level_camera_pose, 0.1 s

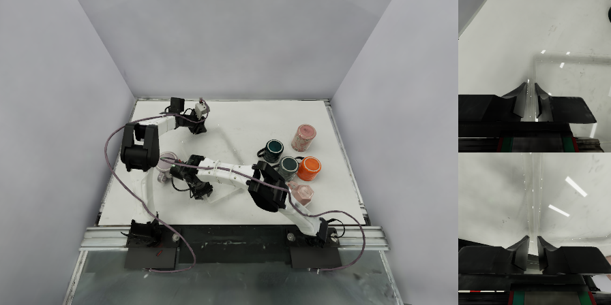R -110 825 280, -3 99 14, 87 -4 48, 16. L -130 813 630, 71 59 38, 50 -4 -86, 16. Camera 858, 0 86 51, 100 0 0
R472706320497599514587496548016 L467703408571559538550496414016

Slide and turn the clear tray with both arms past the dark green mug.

R472704328494599511583499556000 L460703415569557545555499417000
